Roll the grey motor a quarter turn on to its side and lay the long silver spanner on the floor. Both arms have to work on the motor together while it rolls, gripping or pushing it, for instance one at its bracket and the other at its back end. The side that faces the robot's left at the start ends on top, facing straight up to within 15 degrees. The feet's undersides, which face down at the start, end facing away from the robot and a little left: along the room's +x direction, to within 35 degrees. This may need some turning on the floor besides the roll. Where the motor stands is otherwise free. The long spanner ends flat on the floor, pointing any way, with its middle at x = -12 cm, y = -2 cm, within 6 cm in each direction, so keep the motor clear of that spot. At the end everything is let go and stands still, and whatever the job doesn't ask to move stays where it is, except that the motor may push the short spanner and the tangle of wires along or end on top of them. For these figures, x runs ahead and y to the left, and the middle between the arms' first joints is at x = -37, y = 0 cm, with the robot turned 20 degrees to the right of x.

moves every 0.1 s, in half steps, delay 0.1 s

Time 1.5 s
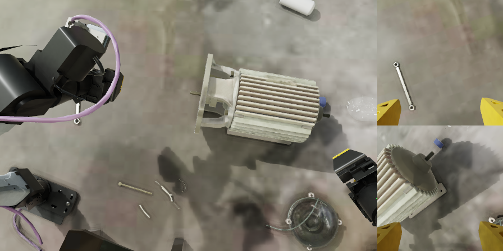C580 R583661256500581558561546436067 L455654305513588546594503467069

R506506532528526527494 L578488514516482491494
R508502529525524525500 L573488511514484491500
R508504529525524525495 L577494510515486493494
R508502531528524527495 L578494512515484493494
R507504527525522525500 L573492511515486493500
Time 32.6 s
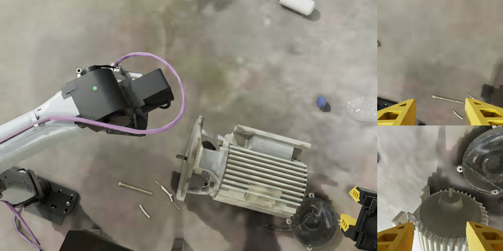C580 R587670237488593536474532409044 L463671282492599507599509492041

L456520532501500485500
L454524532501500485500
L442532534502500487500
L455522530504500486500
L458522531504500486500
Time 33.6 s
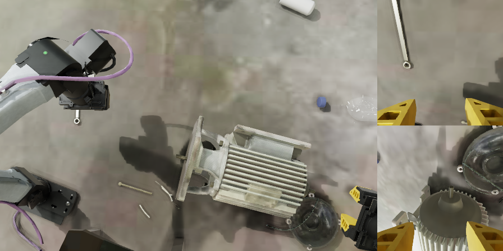C580 R587670237488593536474532409044 L439685296493600501600507500041

L444532535504502488500
L453526530505500490500
L461522530507502489500
L466524526505504490500
L465528522503502491500
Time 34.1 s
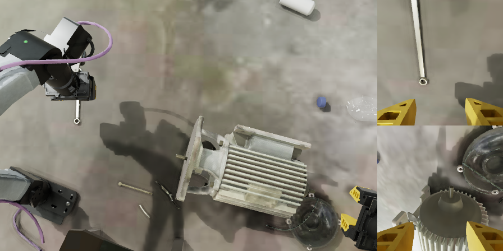C580 R587670237488593536474532409044 L429690303496600499600504502041

L466528520502502493500
L475528515502502493500
L484526509501502496500
L487526506
L489524504
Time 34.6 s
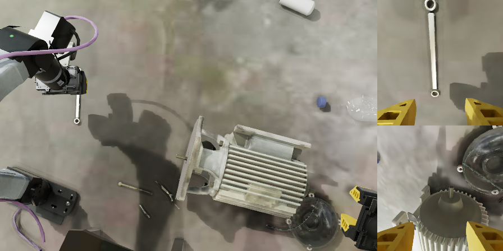C580 R587670237488593536474532409044 L423693307497600500600503502041

L487524504
L486524503
L487524504499500496500
L488522502
L493520498
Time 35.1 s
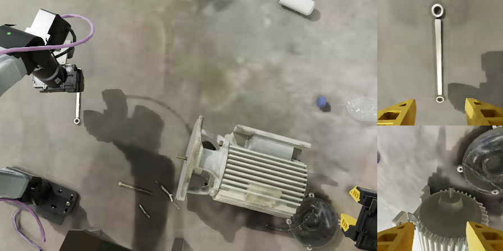C580 R587670237488593536474532409044 L421695309497600500600503502041

L497516497
L501514496
L500514494
L500514494
L500514494
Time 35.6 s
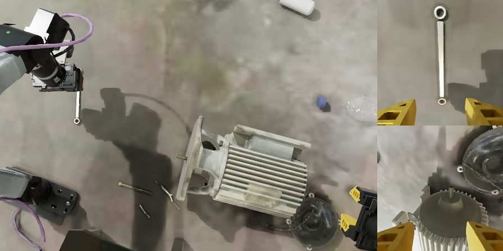C580 R587670237488593536474532409044 L420696309497600499600503502041

L499510496
hold
hold
hold
L500496500
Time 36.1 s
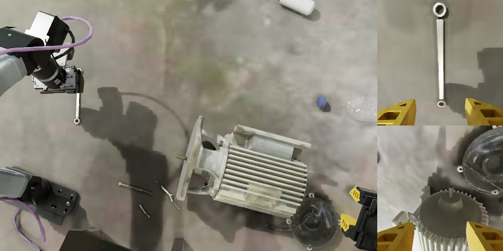C580 R587670237488593536474532409044 L420698308499600499600501502041

L499496498
L499496498
L499496498
L500494500
L500494500
L500494500
L500494500
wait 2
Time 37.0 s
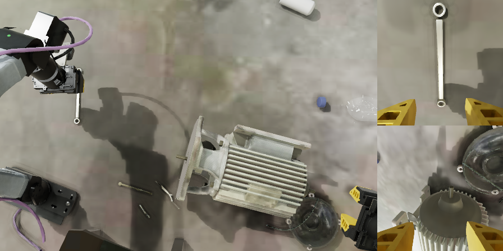C580 R587670237488593536474532409044 L420697308499600499600501502041

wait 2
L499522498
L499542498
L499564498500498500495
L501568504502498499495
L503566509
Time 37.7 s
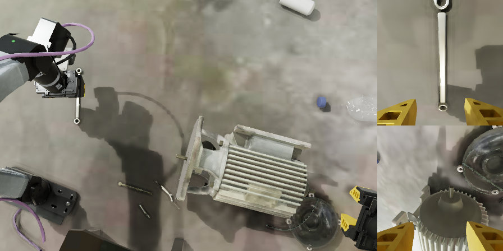C580 R587670237488593536474532409044 L420702306499600498600501502039

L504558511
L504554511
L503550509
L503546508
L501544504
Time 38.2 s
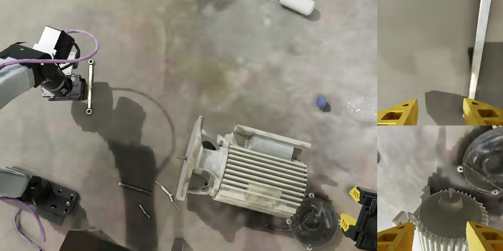C580 R587670237488593536474532409044 L420709307500600501600500502037

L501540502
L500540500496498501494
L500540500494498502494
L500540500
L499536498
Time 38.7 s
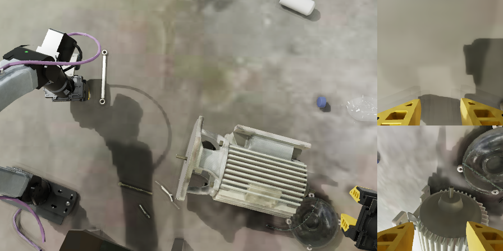C580 R587670237488593536474532409044 L420713308500600502600500502032

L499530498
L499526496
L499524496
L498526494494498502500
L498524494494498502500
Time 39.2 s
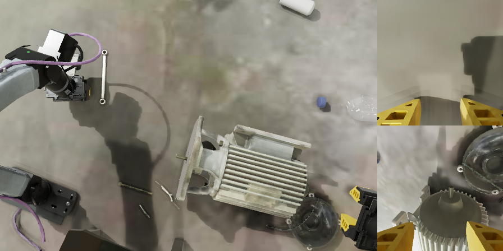C580 R587670237488593536474532409044 L420714308500600502600500502032

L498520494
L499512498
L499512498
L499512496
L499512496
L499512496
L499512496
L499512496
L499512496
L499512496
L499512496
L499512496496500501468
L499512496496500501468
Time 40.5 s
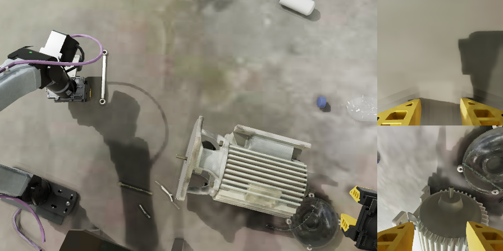C580 R587670237488593536474532409044 L420715308500600501600500502022

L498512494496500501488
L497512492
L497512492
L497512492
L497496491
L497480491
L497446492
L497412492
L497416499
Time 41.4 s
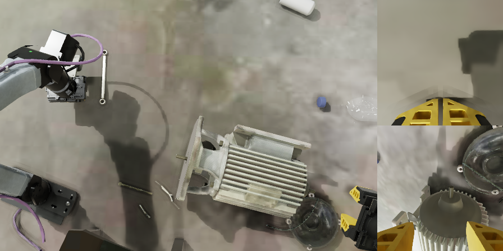C580 R587670237488593536474532409044 L420714307500600499600500502000

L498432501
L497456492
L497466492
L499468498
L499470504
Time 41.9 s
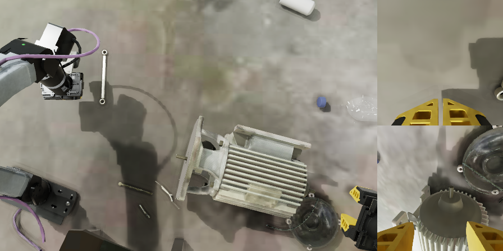C580 R587670237488593536474532409044 L420708307499600497600501502000

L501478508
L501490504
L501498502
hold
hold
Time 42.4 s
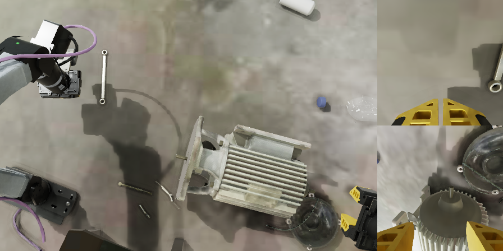C580 R587670237488593536474532409044 L420704307500600499600500502000

hold
L513504513500500500528
L527506523500500500528
L547514539500500500518
L562528547
L551534532492500503500
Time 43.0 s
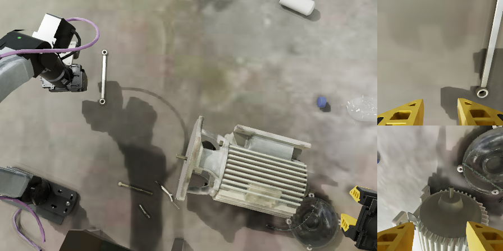C580 R587670237488593536474532409044 L424703312501600502600499502027

L551534533494498502506
L549532534494498502506
L549532534
L541542522492498503505
L529548511492498503505
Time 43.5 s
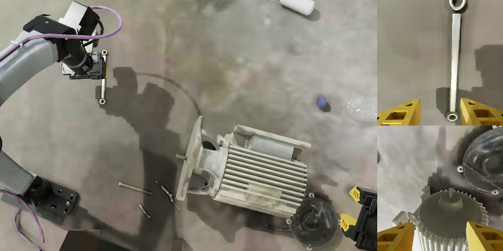C580 R587670237488593536474532409044 L434705321501600503600499501033

L521546506493498504500
L516548503494498502500
L514546504
L513546506
L509550503
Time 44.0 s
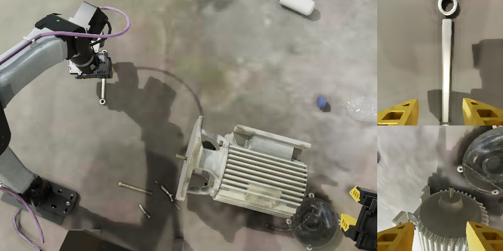C580 R587670237488593536474532409044 L436708322500600501600500502036

L508550499
L507552496
L504556492495500504500
L503558491493500504500
L503554489492500503500
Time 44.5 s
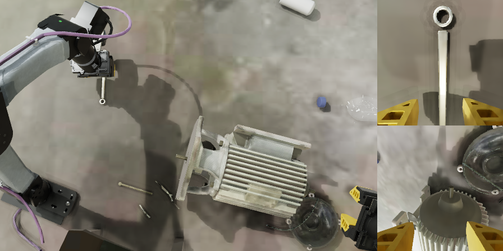C580 R587670237488593536474532409044 L437710324501600503600499502036

L504548488492500503500
L504544486492500503500
L502542487492500503500
L502542487493500504500
L502542487493500504500
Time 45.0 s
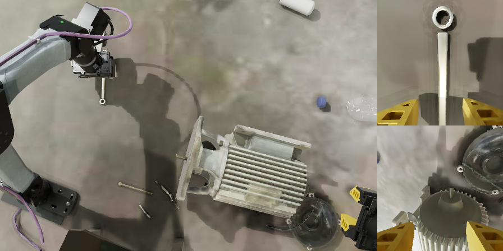C580 R587670237488593536474532409044 L437712324501600502600499502036

L502536487493500504500
L502522493
L500500500500500500500
hold
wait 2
L500502500500500500463
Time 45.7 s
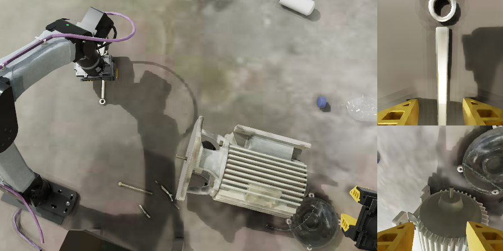C580 R587670237488593536474532409044 L437715323500600500600500502036

L500502500500500500463
L500502500500500500485
L499502498500500500489
L499486498500500500489
L499470498500500500489
L506442492
L513414483
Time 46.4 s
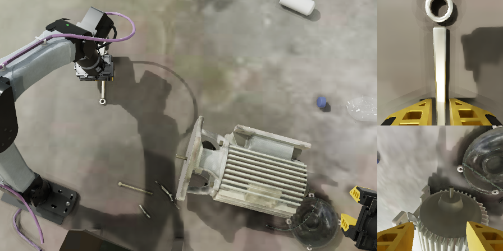C580 R587670237488593536474532409044 L438715322500600499600500502012

L515416487
L511426494
L502440499506498498490
L499450503506498498490
L502452506507498496490
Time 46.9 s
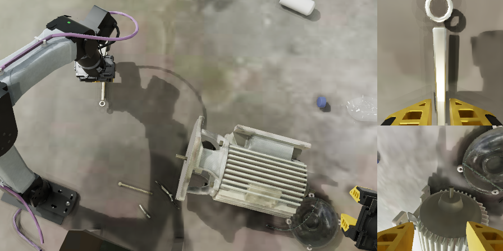C580 R587670237488593536474532409044 L439711319498600496600502501012

L503452509507500496490
L503456509507500496490
L500470506506500498490
L498490501
L497502497
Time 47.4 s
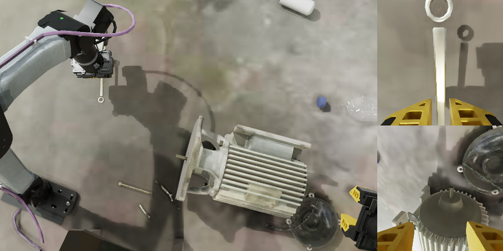C580 R587670237488593536474532409044 L440704321500600500600500502012

L497506499
L498506501
L498506501
L498506501
L498506501
L500506500
L500506500
L500504500
L498504501
L509504489
L520504477500504500490
L537504452500508500490
L550502435500510500490
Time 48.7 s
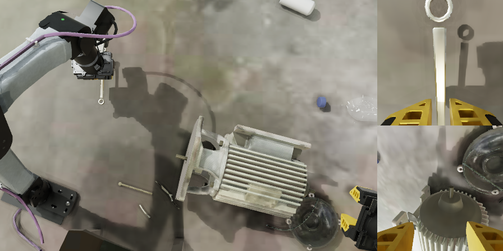C580 R587670237488593536474532409044 L441705319499600499600501501012

L554494435503510497490
L556486439505508496490
L554486442507506496490
L556490435505506496490
L541492453503504497490
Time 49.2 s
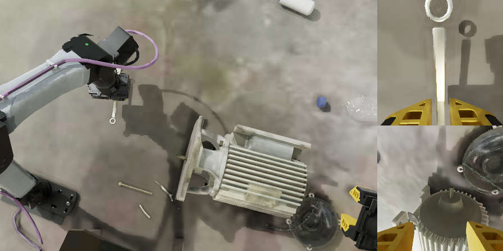C580 R587670237488593536474532409044 L451705305498600498600502491012

L541494453503504497490
L544496447503504497490
L552498434503506497490
L543498446503504495490
L542502450503502495490
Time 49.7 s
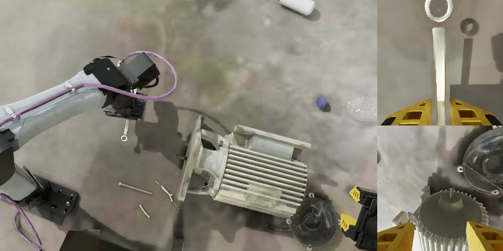C580 R587670237488593536474532409044 L461706293497600498599502484012

L542506450503500495490
L547510444503502495490
L537508454
L528516465
L523524473501498497490
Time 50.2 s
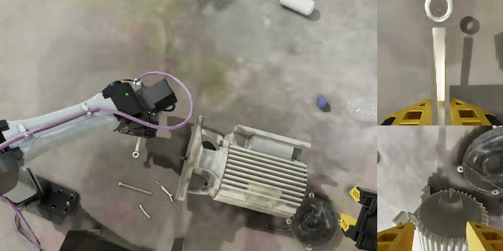C580 R587670237488593536474532409044 L469707283499600499598501479012

L521528474
L519528475
L513532481
L506536487
L503540489
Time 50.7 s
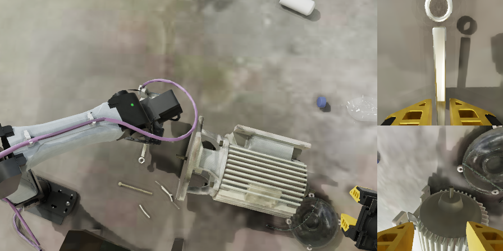C580 R587670237488593536474532409044 L472708280501600501598499480012

L503542489
L503538491
L503536491
L501536491
L501532489
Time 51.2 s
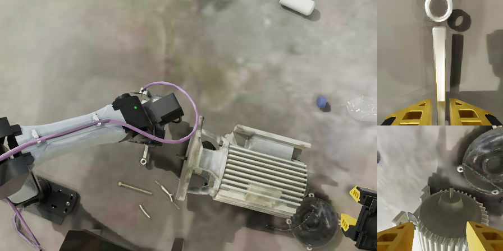C580 R587670237488593536474532409044 L473711279501600501598499481012

L499528490
L499524492
L497522492
L497522492
L496520493
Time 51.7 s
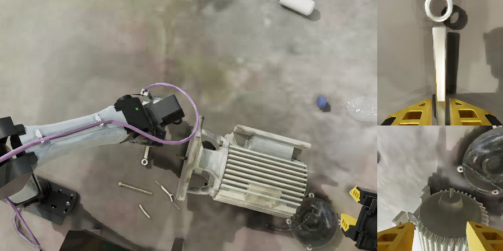C580 R587670237488593536474532409044 L473713279501600500598499481012

L498512494
L499504498
hold
hold
L500500500498500501517
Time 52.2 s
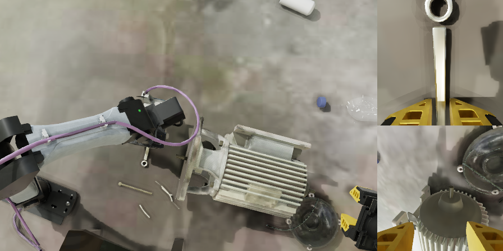C580 R587670237488593536474532409044 L473715278500600500598500480012

L499500498498500501517
L500500500498500501514
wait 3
L500486500
L500472500
L496438506500500500505
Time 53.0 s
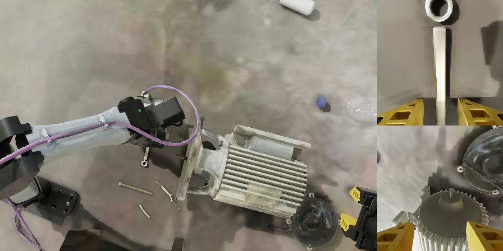C580 R587670237488593536474532409044 L473715278500600500598500480027

L492406513500500500505
L482374523502502499512
L470350531501502497510
L463358529501502497510
L460380520500504500506
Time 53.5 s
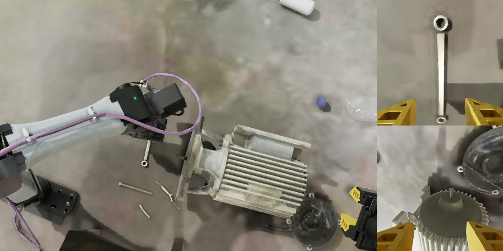C580 R587670237488593536474532409044 L473700282500600500598500482041

L465422501499506503500
L470452493499506503500
L479464494
L487464498
L489464499503504495500
